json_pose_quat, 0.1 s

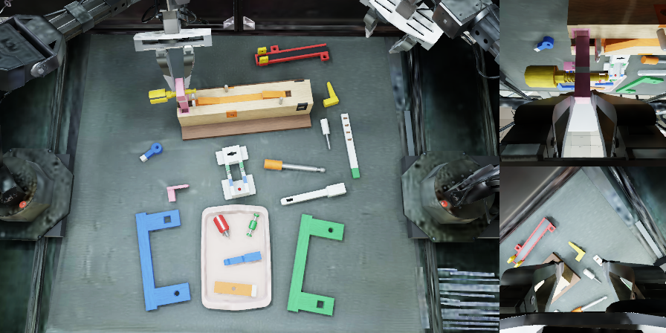R 274 -284 229, 9 3 -100, -61 -79 -8, 45. L 206 119 157, -71 -7 -70, 11 -99 -1, 16. Camera -180 -17 993, 25 -1 -97, 1 -100 1
{"right": {"position": [0.274, -0.284, 0.229], "rotation": [0.028, -0.944, 0.325, -0.037], "gripper": 0.045}, "left": {"position": [0.206, 0.119, 0.157], "rotation": [0.017, 0.921, 0.051, -0.386], "gripper": 0.016}}

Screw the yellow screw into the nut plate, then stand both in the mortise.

{"right": {"position": [0.275, -0.284, 0.229], "gripper": 0.046}, "left": {"position": [0.206, 0.125, 0.158], "rotation": [0.012, 0.921, 0.051, -0.387], "gripper": 0.000}}
